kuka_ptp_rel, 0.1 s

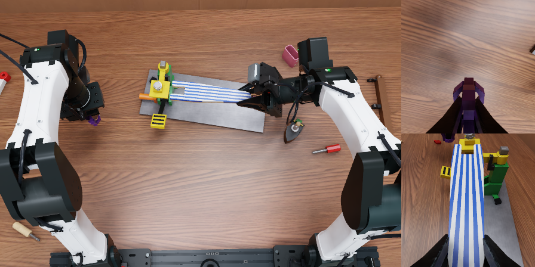R joints 5 104 76 -42 -58 -69, 373 -79 168, 11 86 -50, 99 -12 2, 30. L joints 7 111 93 -74 1 -10, 355 295 119, -4 -2 -100, 29 -96 1, 9. Camera 27 32 912, 33 -1 -95, -2 -100 0

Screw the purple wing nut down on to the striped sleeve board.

R: GRIP(0.0)
L: PTP_REL {A1 -1.24, A2 0.08, A3 2.40, A4 -1.75, A5 0.34, A6 -5.00}
L: GRIP(0.0)
